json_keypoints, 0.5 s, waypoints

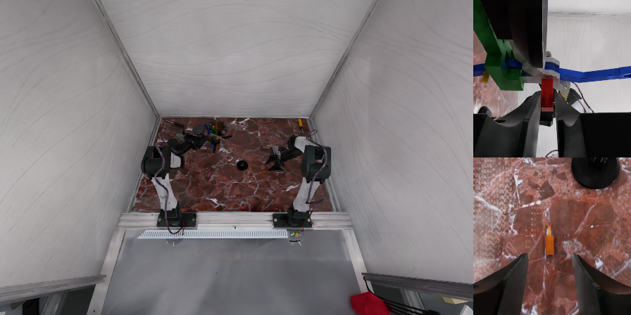R 298 -200 71, -16 85 -50, 98 19 1, 45. L 438 182 149, 72 -70 3, 2 6 100, 11. Camera -178 4 964, 51 -1 -86, 0 -100 1
{"right": {"points": [317.3, -301.5, 131.0, 266.4, -205.8, 70.2, 329.9, -193.5, 71.0]}, "left": {"points": [352.3, 265.7, 146.3, 438.5, 182.8, 164.9, 437.9, 181.1, 133.8]}}

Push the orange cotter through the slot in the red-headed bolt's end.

{"right": {"points": [302.7, -263.8, 111.1, 253.1, -188.2, 25.8, 316.4, -175.2, 25.0]}, "left": {"points": [352.3, 265.7, 146.3, 438.5, 182.6, 159.3, 438.1, 181.4, 139.3]}}
